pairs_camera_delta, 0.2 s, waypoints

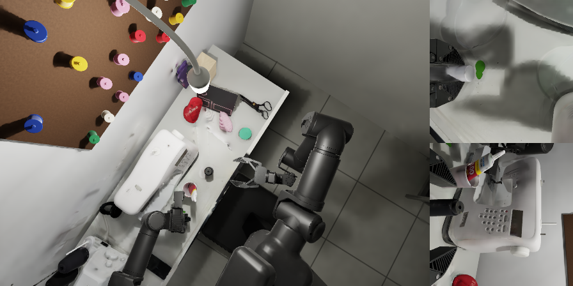R 75 119 952, -96 -12 26, 16 -98 12, 86. L -165 402 1101, 0 34 94, 100 -1 0, 23. Camera 1154, 0 -11 -99

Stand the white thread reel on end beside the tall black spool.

R: position x=+0 y=+0 z=+0 grip=+1 | L: position x=+0 y=-1 z=-20 rotation rx=-0.1 ry=+0.0 rz=+0.1 grip=-23
